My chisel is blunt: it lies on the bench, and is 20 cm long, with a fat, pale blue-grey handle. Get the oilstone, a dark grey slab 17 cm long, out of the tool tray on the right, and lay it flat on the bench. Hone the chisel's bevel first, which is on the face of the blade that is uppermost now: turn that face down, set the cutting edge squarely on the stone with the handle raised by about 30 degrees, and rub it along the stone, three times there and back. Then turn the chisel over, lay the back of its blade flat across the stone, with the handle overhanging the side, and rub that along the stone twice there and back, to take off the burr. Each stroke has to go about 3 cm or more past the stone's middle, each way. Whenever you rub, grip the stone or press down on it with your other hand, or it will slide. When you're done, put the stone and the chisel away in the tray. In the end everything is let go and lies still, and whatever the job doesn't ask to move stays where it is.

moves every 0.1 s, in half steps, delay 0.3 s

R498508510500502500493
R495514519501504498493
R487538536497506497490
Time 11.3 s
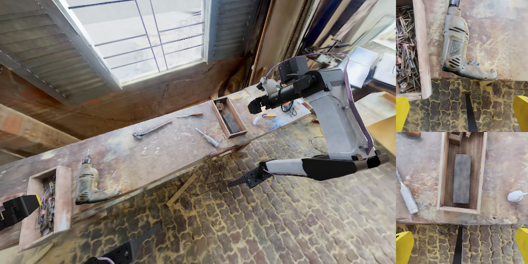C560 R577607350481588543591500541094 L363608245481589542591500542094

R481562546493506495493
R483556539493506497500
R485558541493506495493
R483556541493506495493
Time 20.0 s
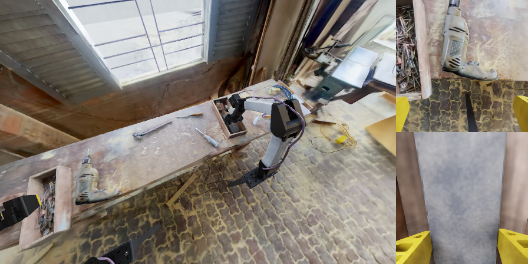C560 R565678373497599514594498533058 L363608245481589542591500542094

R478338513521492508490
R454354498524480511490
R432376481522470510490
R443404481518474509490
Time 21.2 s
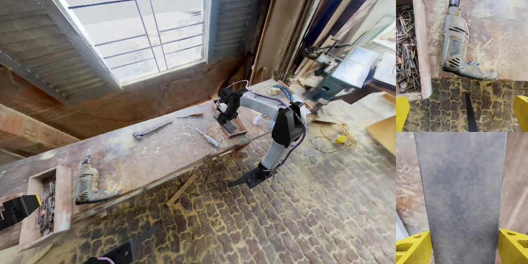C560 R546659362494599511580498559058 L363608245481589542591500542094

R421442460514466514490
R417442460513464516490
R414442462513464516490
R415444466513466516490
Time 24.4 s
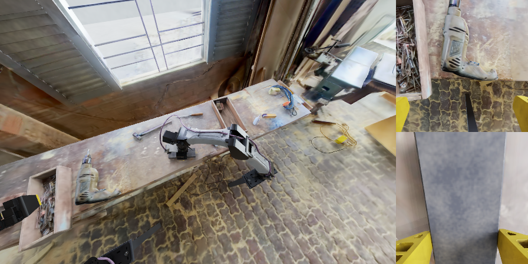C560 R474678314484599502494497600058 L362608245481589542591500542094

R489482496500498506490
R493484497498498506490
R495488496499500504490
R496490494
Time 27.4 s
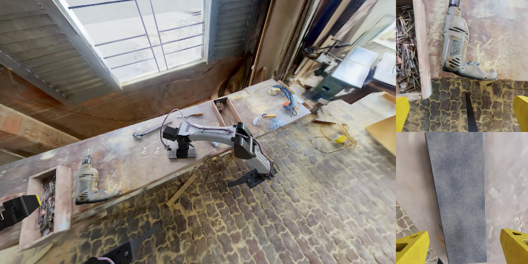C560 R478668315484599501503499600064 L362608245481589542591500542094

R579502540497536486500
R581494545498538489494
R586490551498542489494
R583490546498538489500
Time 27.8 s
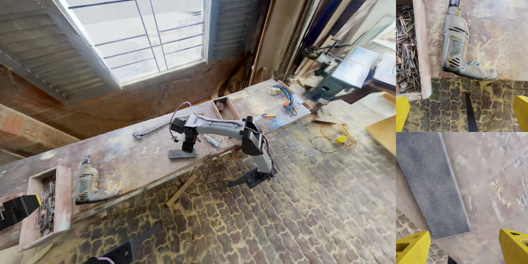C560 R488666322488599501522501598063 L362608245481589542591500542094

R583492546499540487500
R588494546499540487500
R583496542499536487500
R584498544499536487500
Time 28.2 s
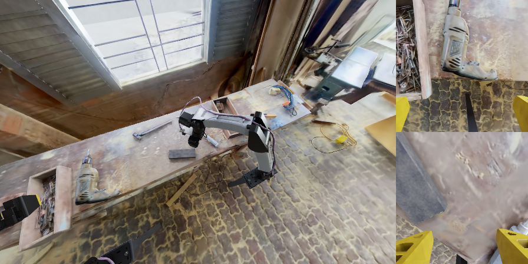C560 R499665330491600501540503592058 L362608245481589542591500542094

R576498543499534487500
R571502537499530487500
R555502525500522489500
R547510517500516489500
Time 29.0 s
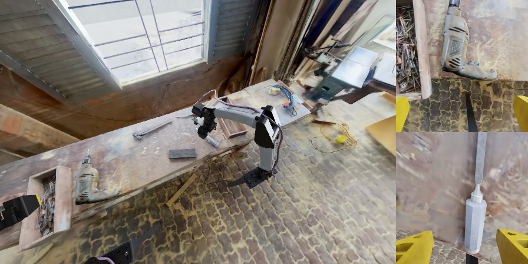C560 R515664342496600500564503577058 L362608245481589542591500542094

R522516510504506495500
R521518506502504494500
R521518506502504494500
R521518508502504494500
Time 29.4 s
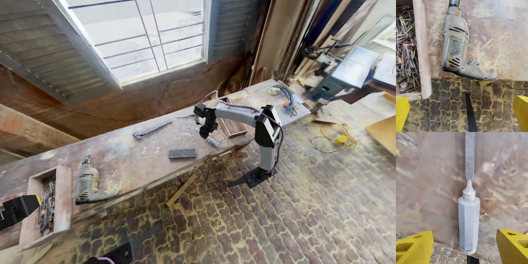C560 R518666343498600499567502574058 L362608245481589542591500542094

R519514507502504494500
R516508508502504494500
R516506508502504494500
R517506506502504494500
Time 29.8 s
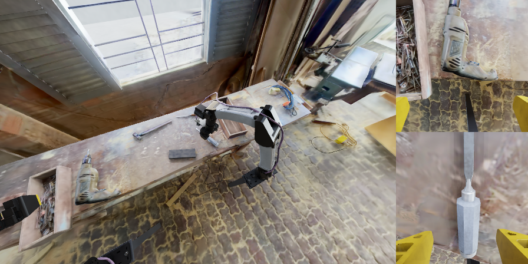C560 R519669342498600499567502574058 L362608245481589542591500542094

R517506506502504494500
R517506506502504494500
R517506506502502494500
R511504504
R506502502
hold
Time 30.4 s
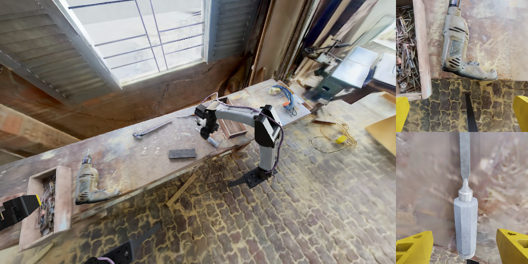C560 R520669343499600499568501573058 L362608245481589542591500542094

hold
hold
hold
R499508497
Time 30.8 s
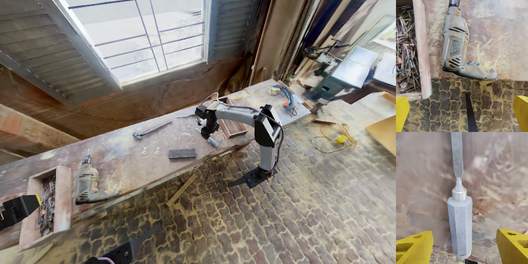C560 R521670343501600500568500573058 L362608245481589542591500542094

R500516496
R498530493
R496536494
R494532498
R491530501
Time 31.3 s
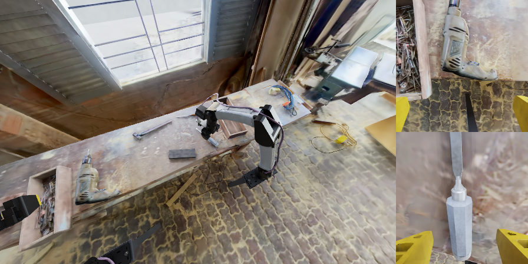C560 R522671343501600500568499573058 L362608245481589542591500542094

R491528501
R492528499
R494528498
R494530498
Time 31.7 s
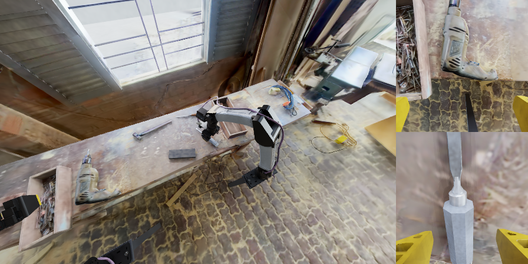C560 R522675342501600500568499573058 L362608245481589542591500542094

R494532498
R495534496
R495532496
R498528495496500494500
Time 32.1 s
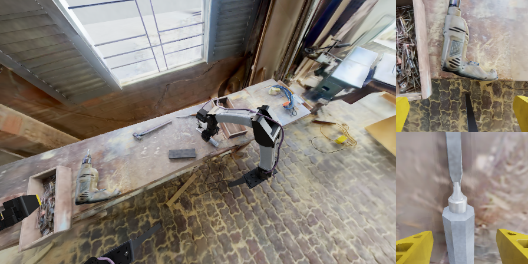C560 R522677343499600501569500573058 L362608245481589542591500542094

R498526495496500494500
R498526493496500494500
R498526493496500494500
R498526493496500494500
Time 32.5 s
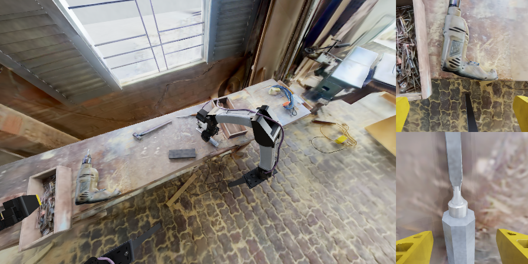C560 R521678343499600502569500573058 L362608245481589542591500542094

R498522495495498496460
R496510499498500499460
R495500502499500502460
R497498503501500503472
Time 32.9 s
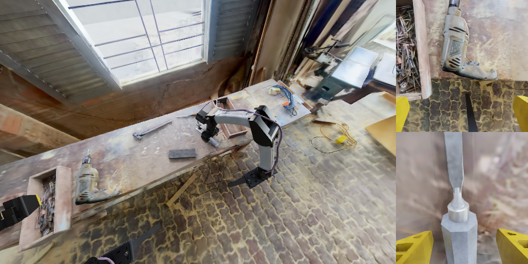C560 R522681342501600500569499573049 L362608245481589542591500542094

R497498503501500503471
R497498503501500503471
R497498503
R497498503
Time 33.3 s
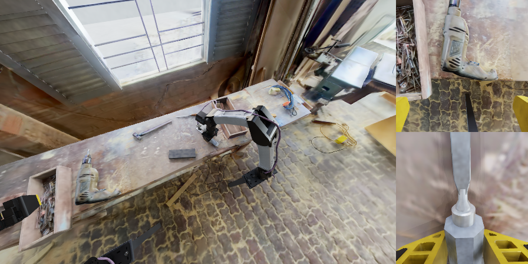C560 R522682342502600500569499573029 L362608245481589542591500542094

R497498503
R497498503
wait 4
R501492498498500499490 L505500508504500501491
R504486495497502497490 L511502517510500502491
R503472493497506497490 L536508529516502504484
R503460493497510497490 L556514538522504504489
R499458485498518495490 L572514542526508503485
R496458477496524494490 L567512542528506504490
R493458474498528495490 L563512543528504504494
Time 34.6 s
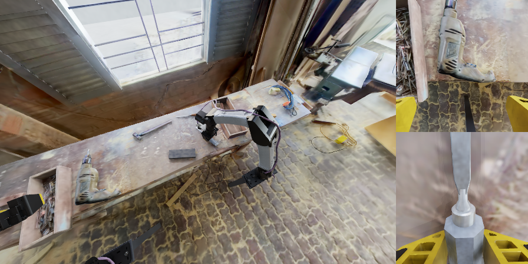C560 R521680343501600500570499572029 L366610247482588544592499540079

R488464470497532497490 L564512545526504503490
R484470468497536497490 L564512545527504502491
R480474467497540497490 L564512545527504502495
R488478474497530497490 L539504534523498502500
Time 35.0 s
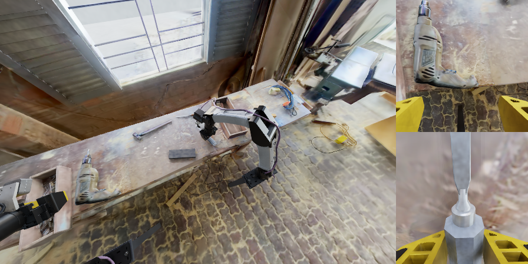C560 R518676342501600500577499564029 L380615252485583554595497531066

R489484472496530494490 L541504534523500502495
R490488471494532493490 L548504537525502501495
R484488468494536493490 L566512540525508501500
R490494471495528492490 L546504532522504499500
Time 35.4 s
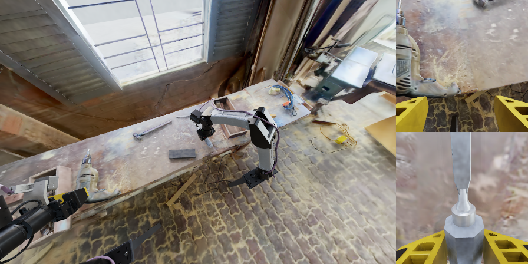C560 R514673339499600501586500552029 L391619257490578562597494524059

R492498471495528492490 L545500534523502500500
R492498469495530492490 L552502537526504499500
R487496467495534492490 L571510539526508499500
R491494473495526492490 L550504532522504498500
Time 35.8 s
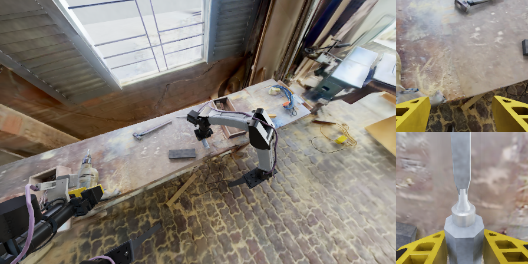C560 R510671336499600501592501539029 L401623261494574567598493516056

R491494473495528492490 L549498535522502498500
R492496471495530490490 L554500539524504498500
R488496468495534490490 L573510540524510498500
R494496470495526490490 L554510533520506499500
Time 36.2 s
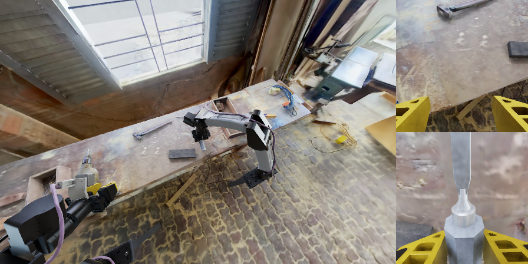C560 R506671333499600501596501527029 L412626264499568573599492508056

R495496473495528490490 L553506535522506498500
R495496473495532490490 L559502537525506496500
R490494471495536490490 L575510539525510496500
R495498473495528490490 L556506532520506497500
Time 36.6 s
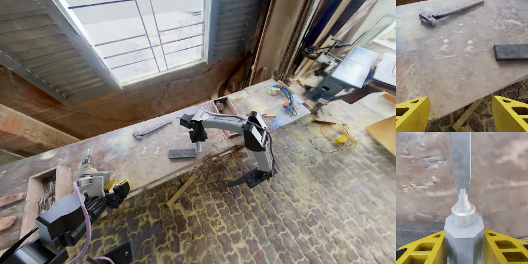C560 R502670330499600500599501514029 L422629268505563577600493500056

R496496471495528490490 L556504534521506495500
R496496471495530490490 L561500536526508495500
R490496469496534488490 L578510538526512495500
R498498471495526490490 L558506528520508497500
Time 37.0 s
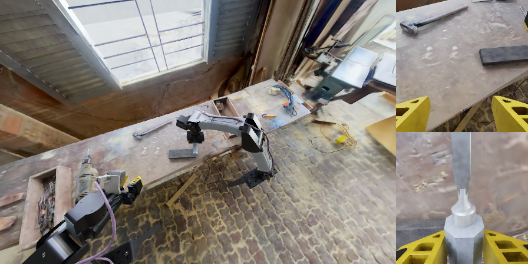C560 R498669328499600500600501499029 L432633271510558581599493492056

R498498471496526488490 L557502530520508497500
R498498471496530488490 L563498532525510496500
R490496471498532489490 L579510534526514499500
R499498474498524489490 L557510524520510499500
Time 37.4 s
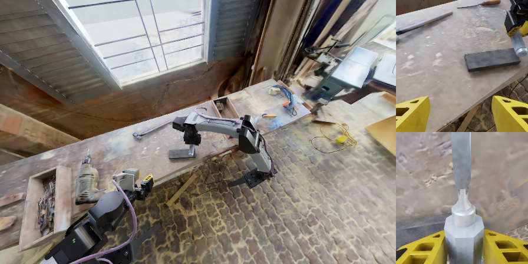C560 R494668325498600500599502486029 L442637275516553583599493485056

R503500475498522489490 L557506524522510499500
R504502478498520489490 L560500527524510498500
R495502479497522490490 L579512529523514500500
R501504481497516490490 L556510521517512500500
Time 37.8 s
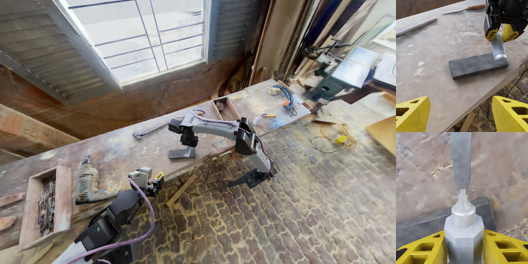C560 R490668322498600500597502474029 L453641278522548585597494478056

R505506481497510490490 L555506525518510498500
R510508485498506489490 L562500529520512497500
R507508486499504491490 L570510530520514497500
R509506486499502491490 L568520536515512499500
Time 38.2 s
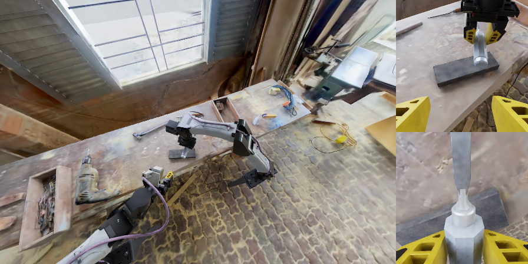C560 R487668320497600500594503466029 L462646281527544586596497471056

R513506488500500489490 L560512539516510497500
R514504490499500491490 L551498536515508495500
R515504493499500491490 L539500532513506494500
R515504493499500491490 L530502528510506495500
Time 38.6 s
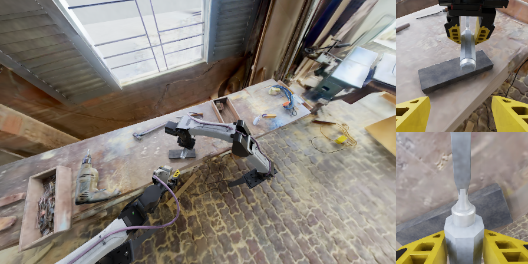C560 R486668319497600500593502464029 L470654285531542585594500466056

R515504493499500491490 L527504529508504495500
R515504493499500491490 L522504527506504496500
R513504494499500491490 L519500524506502496500
R510502497500500494490 L515498523506502496500
